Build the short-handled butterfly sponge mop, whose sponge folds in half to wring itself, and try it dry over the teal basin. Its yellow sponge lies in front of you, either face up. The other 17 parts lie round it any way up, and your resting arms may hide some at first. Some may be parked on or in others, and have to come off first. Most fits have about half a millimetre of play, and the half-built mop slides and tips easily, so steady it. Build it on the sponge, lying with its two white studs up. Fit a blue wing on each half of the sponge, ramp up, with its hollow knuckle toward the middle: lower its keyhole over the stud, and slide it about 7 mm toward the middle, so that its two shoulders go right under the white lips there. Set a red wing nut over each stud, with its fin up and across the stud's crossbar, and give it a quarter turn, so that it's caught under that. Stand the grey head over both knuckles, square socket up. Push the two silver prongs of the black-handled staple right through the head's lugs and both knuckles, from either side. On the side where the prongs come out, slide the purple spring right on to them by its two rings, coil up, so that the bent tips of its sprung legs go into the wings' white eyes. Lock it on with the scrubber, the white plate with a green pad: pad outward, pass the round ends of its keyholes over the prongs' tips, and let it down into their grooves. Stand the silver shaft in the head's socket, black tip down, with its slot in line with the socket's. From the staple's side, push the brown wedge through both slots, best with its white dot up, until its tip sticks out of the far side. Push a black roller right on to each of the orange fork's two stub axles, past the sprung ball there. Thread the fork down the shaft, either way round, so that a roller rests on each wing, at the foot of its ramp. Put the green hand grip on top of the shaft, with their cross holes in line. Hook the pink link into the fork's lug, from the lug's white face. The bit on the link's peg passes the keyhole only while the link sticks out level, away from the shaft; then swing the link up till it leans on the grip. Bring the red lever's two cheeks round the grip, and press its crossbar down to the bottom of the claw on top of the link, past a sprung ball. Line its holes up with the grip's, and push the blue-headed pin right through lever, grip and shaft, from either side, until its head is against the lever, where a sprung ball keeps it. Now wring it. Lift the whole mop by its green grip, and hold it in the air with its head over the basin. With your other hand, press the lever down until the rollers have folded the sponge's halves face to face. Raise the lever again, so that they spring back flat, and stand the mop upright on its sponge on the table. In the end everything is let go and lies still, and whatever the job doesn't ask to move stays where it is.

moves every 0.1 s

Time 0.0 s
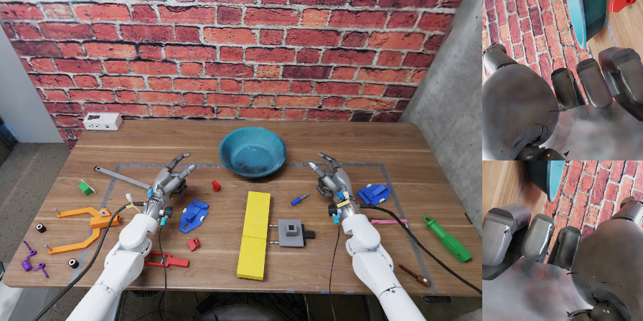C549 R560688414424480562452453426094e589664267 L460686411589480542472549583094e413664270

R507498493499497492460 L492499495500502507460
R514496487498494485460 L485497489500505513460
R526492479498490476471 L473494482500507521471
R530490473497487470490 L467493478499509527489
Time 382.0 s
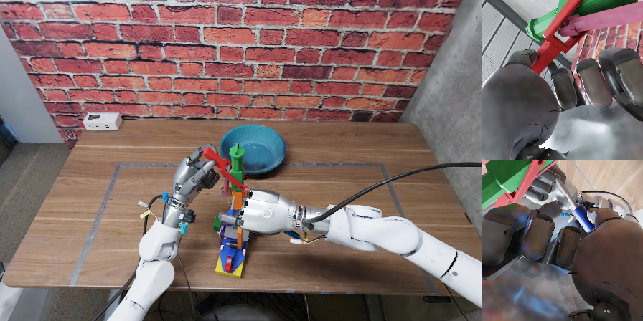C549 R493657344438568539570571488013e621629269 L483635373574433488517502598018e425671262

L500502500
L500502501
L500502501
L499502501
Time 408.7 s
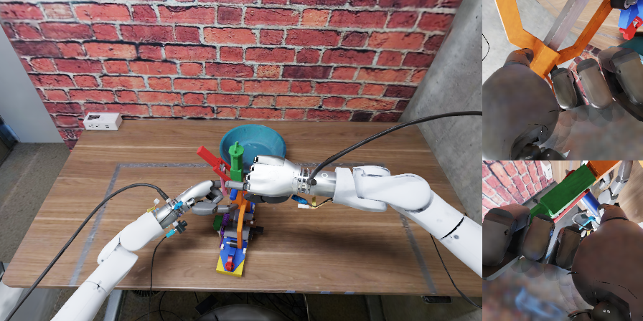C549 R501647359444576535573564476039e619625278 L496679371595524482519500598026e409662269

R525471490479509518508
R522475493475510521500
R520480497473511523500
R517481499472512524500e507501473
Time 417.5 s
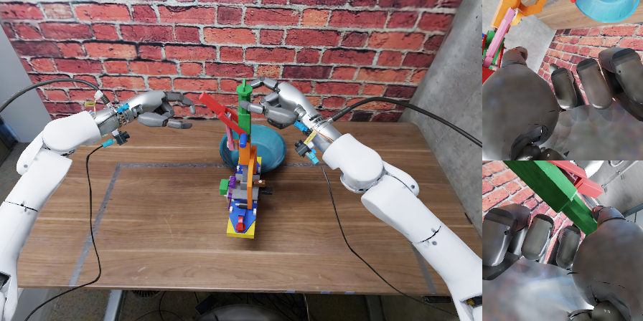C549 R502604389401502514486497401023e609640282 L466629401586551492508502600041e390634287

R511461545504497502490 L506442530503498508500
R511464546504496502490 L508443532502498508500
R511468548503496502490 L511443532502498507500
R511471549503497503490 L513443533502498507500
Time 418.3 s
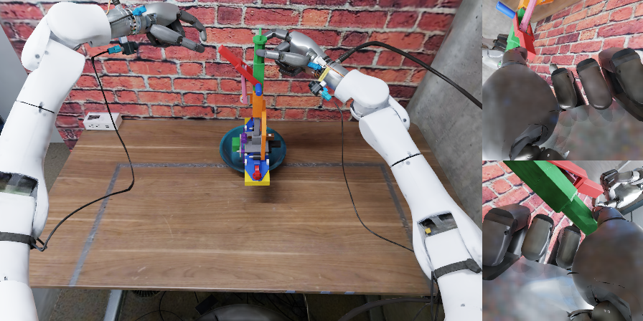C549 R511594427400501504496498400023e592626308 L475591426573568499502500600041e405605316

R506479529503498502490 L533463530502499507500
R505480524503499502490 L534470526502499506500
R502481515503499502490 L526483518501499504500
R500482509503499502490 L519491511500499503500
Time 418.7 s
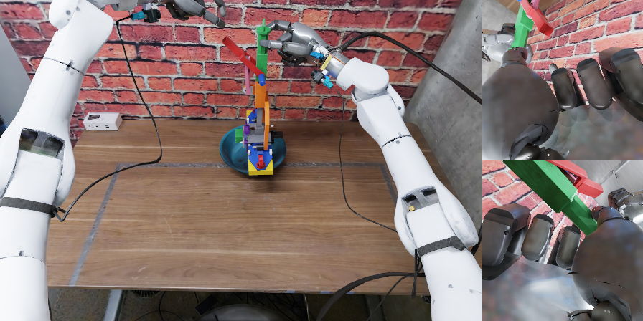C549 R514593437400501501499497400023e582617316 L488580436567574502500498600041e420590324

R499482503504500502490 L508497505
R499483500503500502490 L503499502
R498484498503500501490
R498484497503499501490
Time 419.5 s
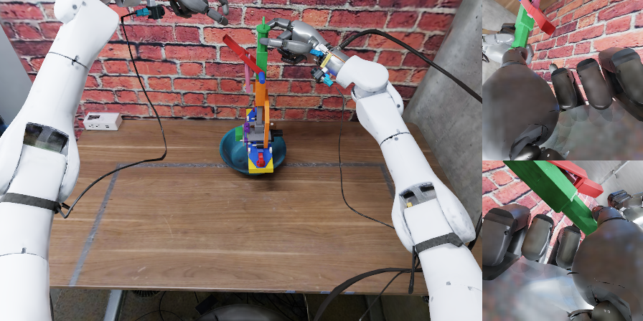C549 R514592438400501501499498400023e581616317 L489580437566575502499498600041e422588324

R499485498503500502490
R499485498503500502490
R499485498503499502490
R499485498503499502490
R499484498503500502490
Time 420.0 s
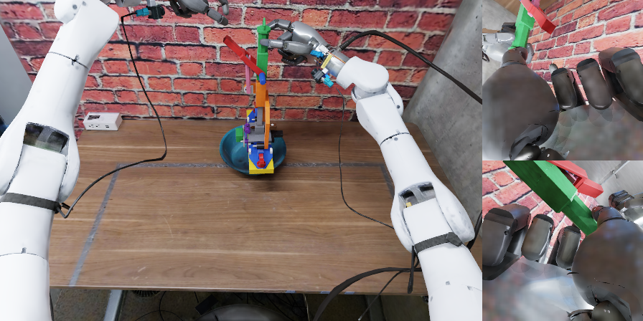C549 R514593438400501501499498400023e581616317 L489580437566575502499498600041e422588324

R498482497503500502490
R498483497503500502490
R500486498503500502490
R500486498503500502490
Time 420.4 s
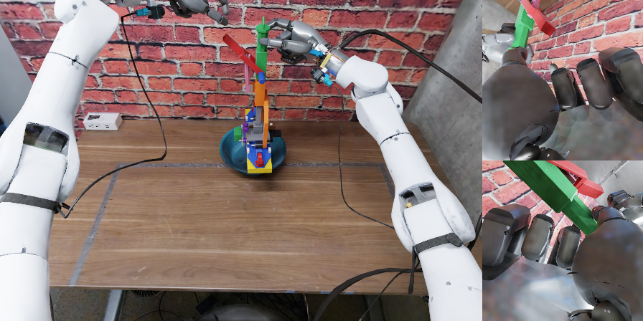C549 R514592438400501501499498400023e581616317 L489580437566575502499498600041e422588324

R500485498503500502490
R500485498503500502490
R499485498503500502490
R499485498503500502490
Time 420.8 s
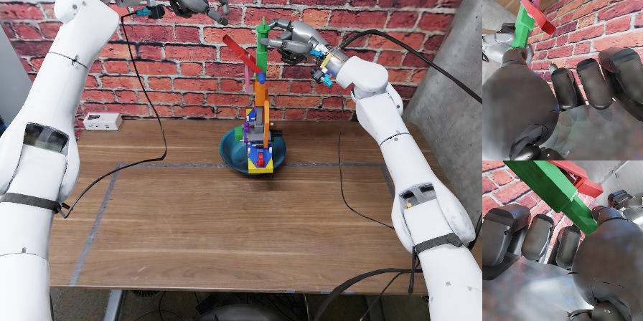C549 R514593438400501501499498400023e581616317 L489580437566575502499498600041e422588324

R499485498503499502490
R499485498503499502490
R499483498503500502490
R498482497503500502490
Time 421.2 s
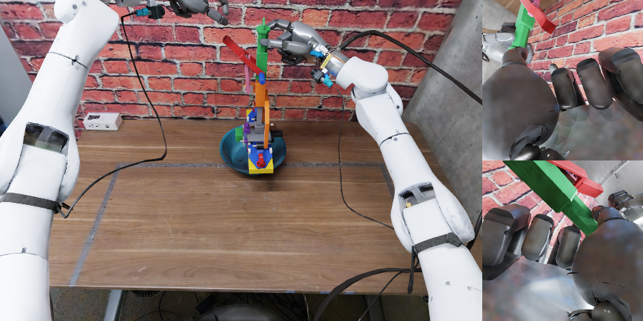C549 R514593438400501501499498400023e581616317 L489580437566575502499498600041e422588324

R499483497503500502490
R500485498503500502490
R500485499503500502490
R500484499503500502490
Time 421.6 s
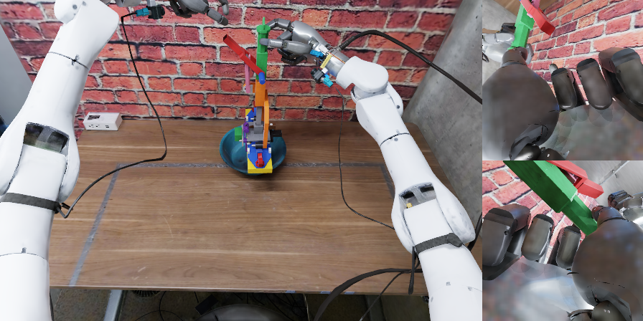C549 R514593438400501501499498400023e581616317 L489580437566575502499498600041e422588324

R499484498503500502490
R498483497503499502490
R498483497503499502490
R499483498503500502490
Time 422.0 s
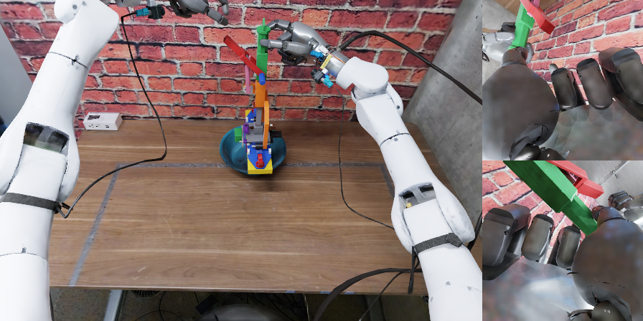C549 R514593438400501501499498400023e581616317 L489580437566575502499498600041e422588324

R499482498503500502490
R499483498503500502490
R500484498503500502490
R500484498503500502490
R500484498503500502490
R499484498503500502490
R499484498503500502490
R500485498503500502490
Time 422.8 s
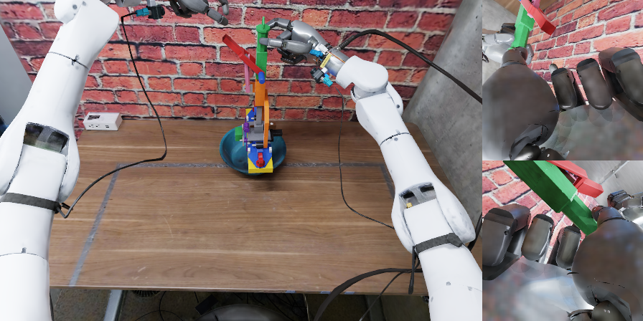C549 R514592438400501501499498400023e581616317 L489580437566575502499498600041e422588324

R500485498503500502490
R500485498503500502490
R500485498503500502490
R499484498503500502490
R500487499
R500492499
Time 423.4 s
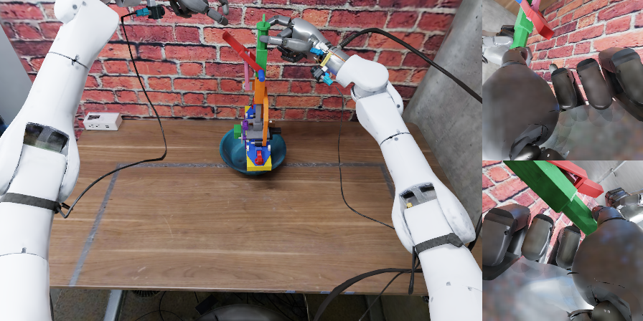C549 R514591438400500501499500400023e581616317 L489580437566575502499498600041e422588324

R500493499
R499492499
R499492499
R500493499
R500493499 L502510500500500498500
R500493499 L503521501499500497500
R499493499 L504531501498500496500
R499493499 L503530501498500497500
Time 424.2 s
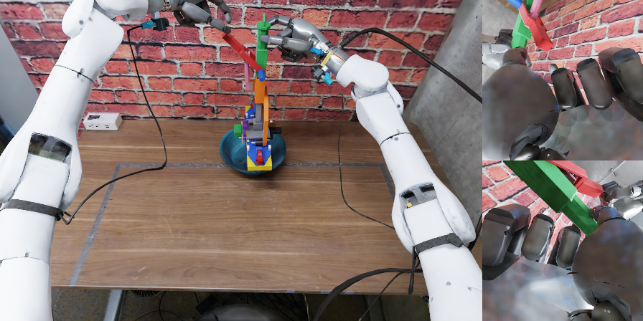C549 R514590438400500501499500400023e581616317 L490585438569573502499498600041e421593324

R499494499 L502523500498500498500
R499494499 L504517500
R500494500 L505513500499500498500
R500495500 L506512500
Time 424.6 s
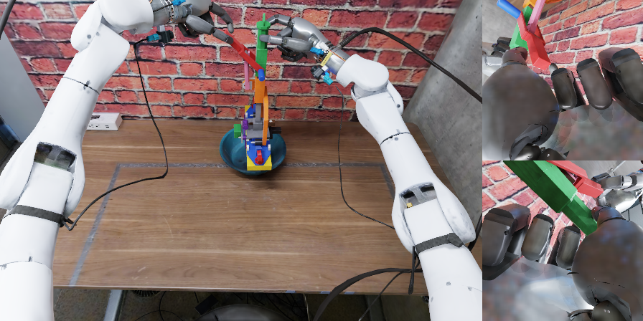C549 R514590438400500501499500400023e581616317 L492592438570571501499500600041e421597324

R500495500 L504511500
R499495499 L505508499
R499495499 L506507499
R499495499 L506507499
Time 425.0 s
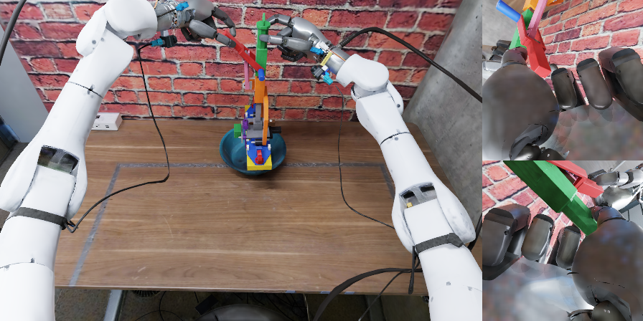C549 R514590437400500501499500400023e581616317 L494595438571571501499500600041e421599324

R500495500 L505507500
R500495500 L504506500
R500496500 L503505500
R500496500 L501504500
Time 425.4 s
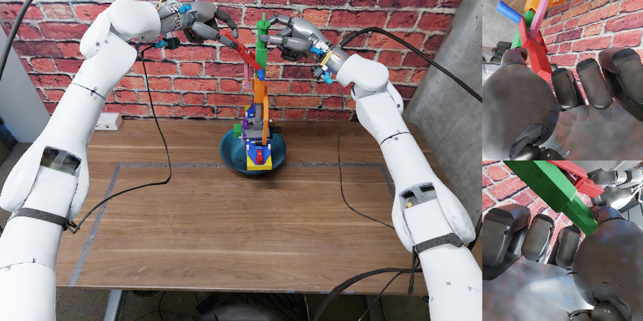C549 R514590437400500501499500400023e581616317 L495595438571571501499500600041e421600324

R500495500 L500503499500500500460
R500495500 L500503500500500500460
R500496500 L499503500500500500485
R500496500 L498503500499500500485
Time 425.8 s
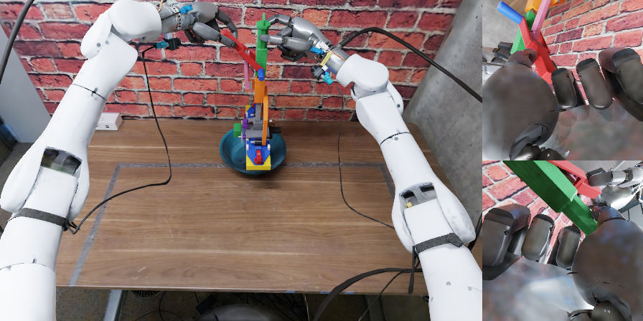C549 R514590438400500501499500400023e581616317 L495596438571571501499499600018e421600324

R500496500 L499503500499500500485
R500495499 L499502500
R500494499 L499502500
R500494499 L498502500
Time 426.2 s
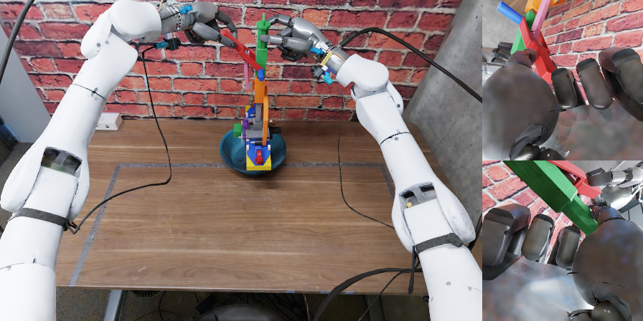C549 R514590438400500501499500400023e581616317 L495596438571571501499500600018e421600324

R500495499 L498502500
R500495499 L499502500
R500495499 L499502500
R500495499 L499502500
R500495499
R499496500
R499496500
R500496500
R500496500
R500496500
R500496500 L498503500
R500496500 L496504500
R500493500 L491508500
R501491500 L488512500
R501488500 L486514501
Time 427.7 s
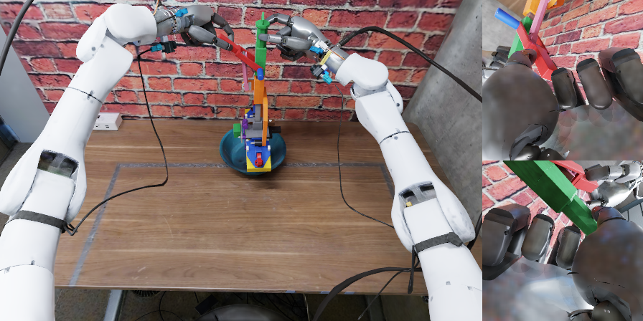C549 R513589438400500501499500400023e581615317 L492598438571570500500500600018e420601323

R502486500 L488513501
R502482500 L490511501
R502480500 L490512501
R501480500 L492513501
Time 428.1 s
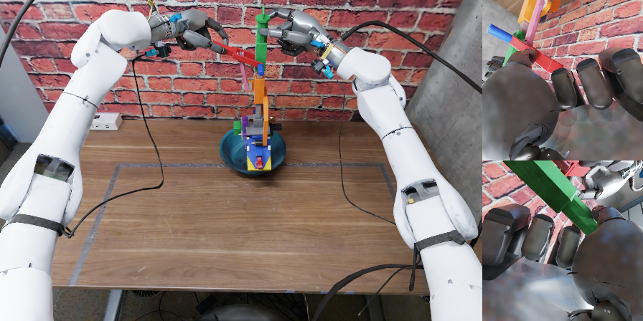C549 R513586438400500501499499400023e581614318 L489600438571570501500499600018e418603322

R501480499 L494514501
R501482499 L496516501500499499490
R501483499 L497517501
R500487499 L499521501499500498490
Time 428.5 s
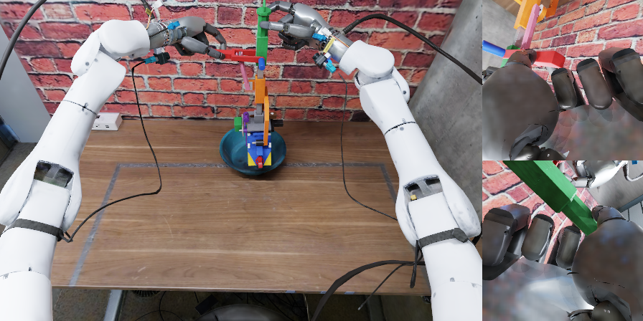C549 R514582438400500502498499400023e582612318 L488604438572569501499499600018e417606321

R500489499 L501523500499500497490
R500491499 L503527500499500496490
R500491499 L504529500499500496490
R500492499 L506528500499500494490
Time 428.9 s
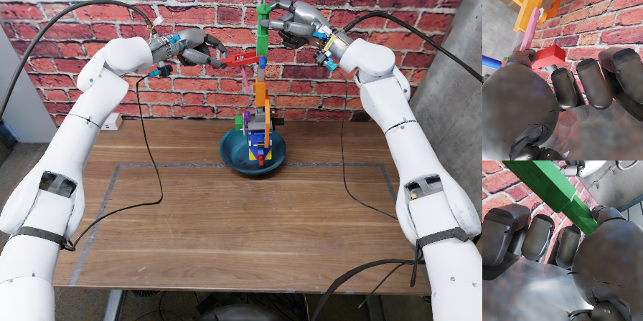C549 R514581438400500502498500400023e582611318 L488610439576565502499499600018e416611320

R500493499 L508528500499500492490
R500494499 L510528500499500491490
R500494499 L511527500498500490490
R500494499 L508519499498500494490
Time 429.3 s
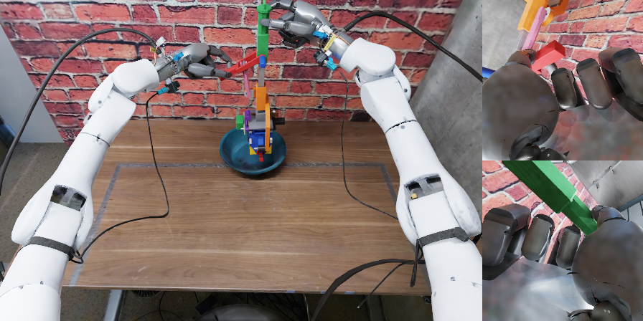C549 R514581438400500501499500400023e582611318 L492618439584554501499499600018e418619318

R500494499 L507517499499500494490
R500495499 L507514500500500492490
R500497499 L508517500499500492490
L506516500498500494490
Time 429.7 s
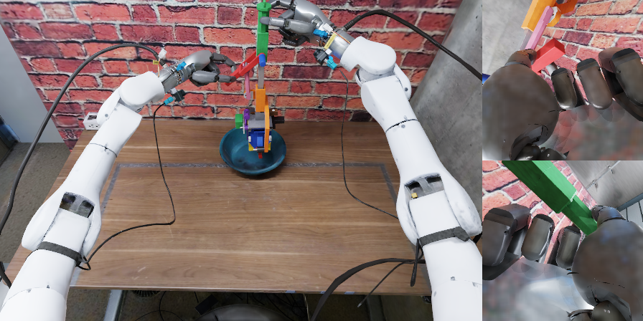C549 R514579438400500501499500400023e582611318 L495621438589545501500499600018e420623318

L505514500498500495490
L505514500499500494490
L505515500499500494490
L504514500498500496490
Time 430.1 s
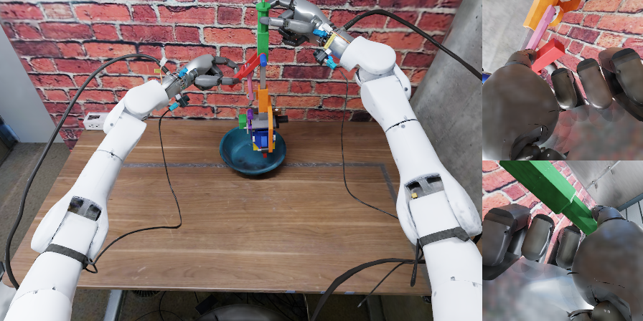C549 R513579437400500501499500400023e582611318 L497622438593537500500499600018e423625317

L503514501498499497490
L502513501498499497490
L501513500
L499512500
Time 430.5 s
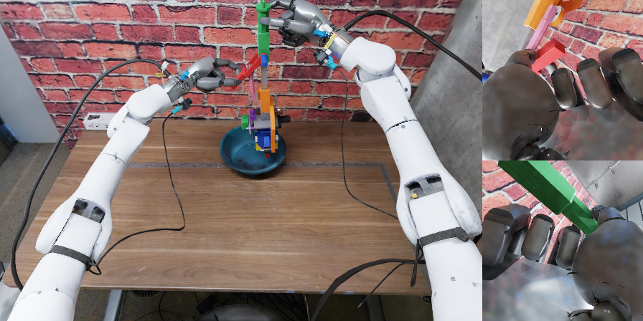C549 R513580437400500501499500400023e582611318 L498623438594534501500499600018e424626317

L499511500
L499511500
L499511500
L499511501
L499511501
L499511500
L499511500
L499511501
L498511501
L498512500
L498512500
L498511501
L494508501498500505490
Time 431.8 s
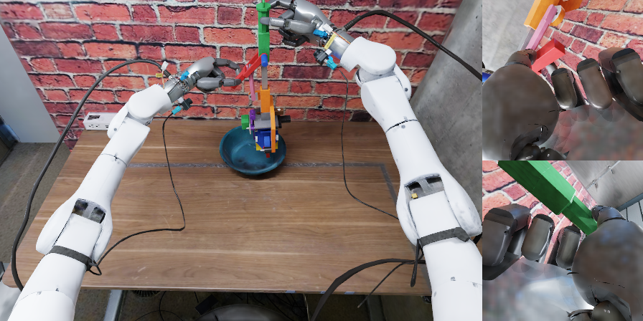C549 R514579437400500501499500400023e582611318 L498623438594533500500499600018e424626317

L490505500498500510490
L484497500498499517490
L480490501499499521490
L480482501499499520490
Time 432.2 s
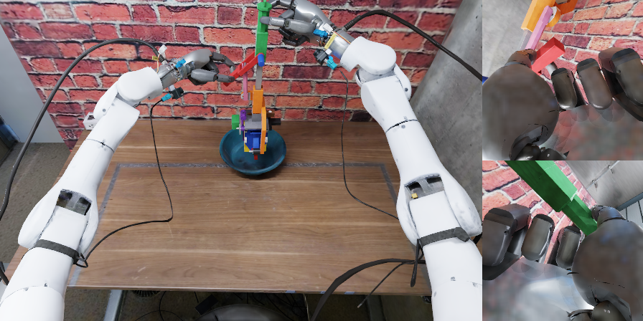C549 R514579437400499501499501400023e582611318 L493620438585553499500500600018e419620318

L482478502500499517490
R499503500 L486474502501499514490
R499505501 L488471502501499511490
R499507501 L491467502501499507490
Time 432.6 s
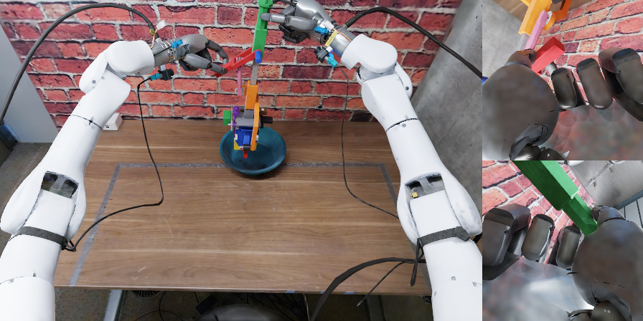C549 R514576437400498501499502400023e582611318 L488613438574568499500502600018e417610320

R499508501 L493462502501499505490
R499511502 L497460502502499503490
R499514502497500498490 L501457502503499501490
R498516502497499498490 L507457502
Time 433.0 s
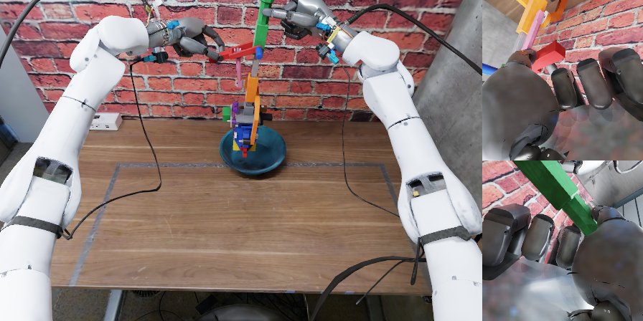C549 R515574437400497502498503400023e582610318 L487604438570571499498503600018e417603322

R497518502497499498490 L511457501503500499490
R495519501497499498490 L515457500503501499490
R493520500497499497490 L519457499503501499490
R492520500497499497490 L521460498503502499490
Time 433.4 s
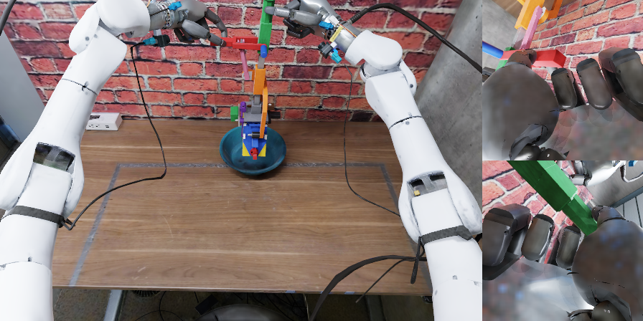C549 R516573438400497502498503400023e582610318 L489596439570572500497503600018e420597323

R491520500497499497490 L522464497504502499490
R491521500497498497490 L518472497503502499490
R491521500497498497490 L514477497503502499490
R491520500497499498490 L510482497503502499490
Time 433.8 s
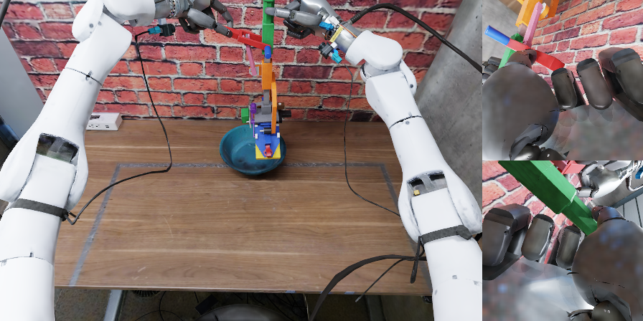C549 R516574438400497502498503400023e582609318 L493589439570572500498502600018e423593325

R490519499497499498490 L508485497503501499490
R491519499497499497490 L508488497
R492518499497498497490 L507489497
R493517500497498498490 L506490498
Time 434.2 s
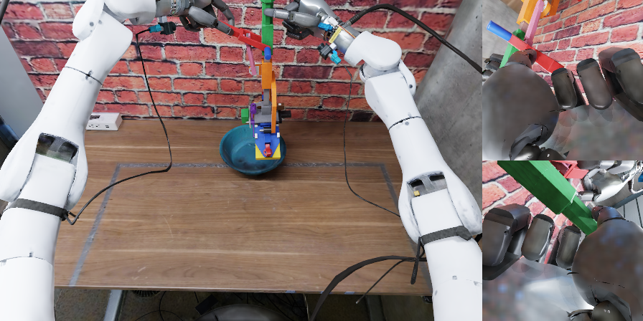C549 R516574438400498502498503400023e582610318 L494588439570572501497502600018e423593325

R493517500497499498490 L506491498
R492516500497499498490 L506490498
R493516499498499498490 L506490498
R493516500498499498490 L506491498
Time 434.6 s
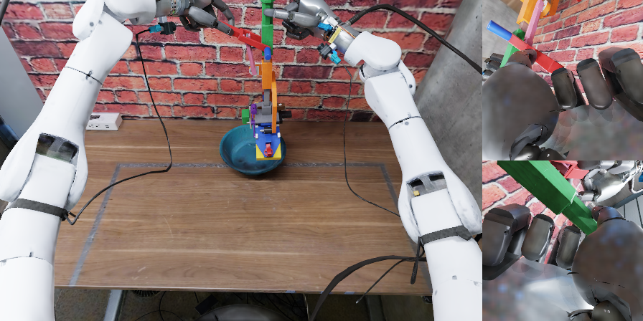C549 R516575438400498502498503400023e582610318 L494588439570572501497502600018e423593325

R493516500498499498490 L505491498
R493516500497499498490 L505491498
R493516500497499498490 L506491498
R493516500498499498490 L506491498
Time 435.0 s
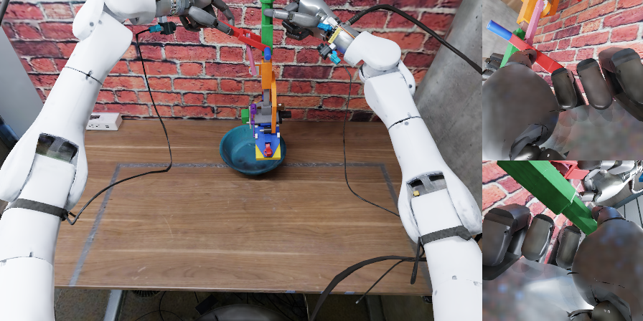C549 R515575438400498502498502400023e582610318 L494588439570572501497501600018e423593325

R493516499498499498490 L506491498
R493516500498499498490 L505491498
R493516500497499498490 L505491498
R493516500497499498490 L505492498
R493516500497499498490 L505492498
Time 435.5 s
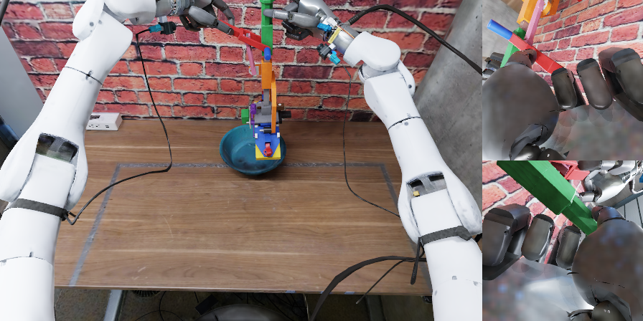C549 R515575438400498502498502400023e582610318 L494588439570571501497501600018e423593325

R494516500498499498490 L505492498
R494516500498499498490 L505492498
R494516500498499498490 L505492498
R493516500497499498490 L504493498
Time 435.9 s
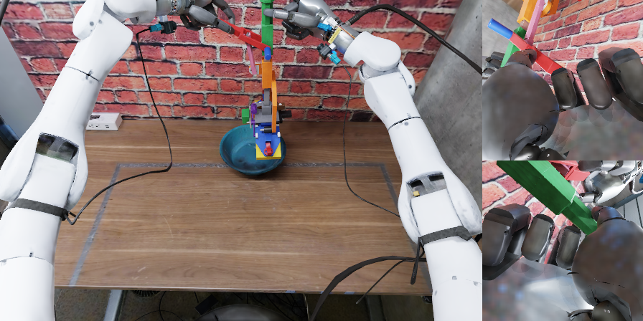C549 R515575438400498502498503400023e582610318 L494587439570571501498501600018e423593325

R493516500497499498490 L503495498
R494516500497499498490 L502497499
R494516500498499498490
R494516500498499498490
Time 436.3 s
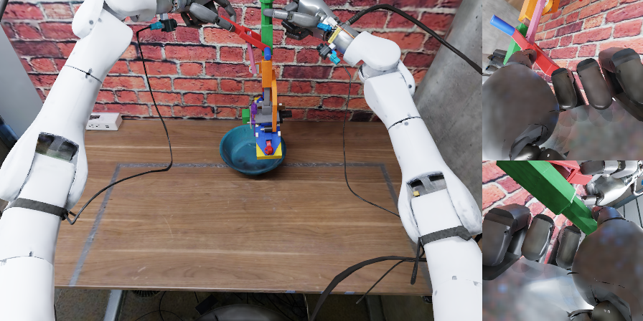C549 R515574437400498502498503400023e582610318 L495585438570571502498500600018e423593325

R494516500497499498490
R494517501497499498490
R494516500497499498490
R494516500498499498490
R494516500498499498490
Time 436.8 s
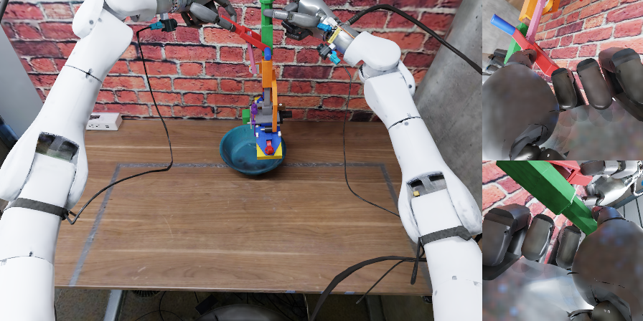C549 R515575437400498502498503400023e582610318 L495585438571571501498500600018e423593325

R494516501498499498490
R494516501497499498490
R494516501497499498490
R494516500497499498490
